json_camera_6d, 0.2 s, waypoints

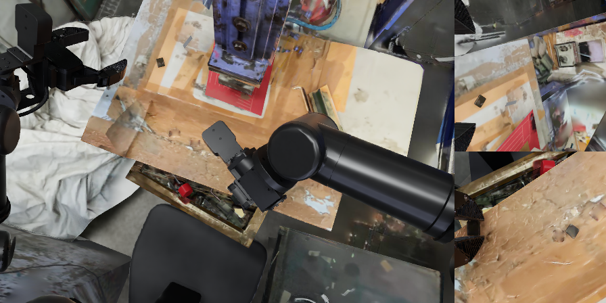R 46 91 724, -1 20 98, 79 -60 13, 20. L -259 -230 697, 49 -50 71, 78 61 -11, 105. Camera 760, 1 -20 -98
{"right": {"position": [0.046, 0.091, 0.724], "rotation": [-0.619, -0.771, 0.152, 0.786, -0.605, 0.131], "gripper": 0.020}, "left": {"position": [-0.259, -0.230, 0.697], "rotation": [0.377, -0.614, -0.693, 0.784, 0.610, -0.113], "gripper": 0.105}}

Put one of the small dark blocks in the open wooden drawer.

{"right": {"position": [0.030, 0.105, 0.723], "rotation": [-0.627, -0.764, 0.152, 0.779, -0.612, 0.138], "gripper": 0.000}, "left": {"position": [-0.259, -0.230, 0.697], "rotation": [0.377, -0.614, -0.693, 0.784, 0.610, -0.113], "gripper": 0.105}}
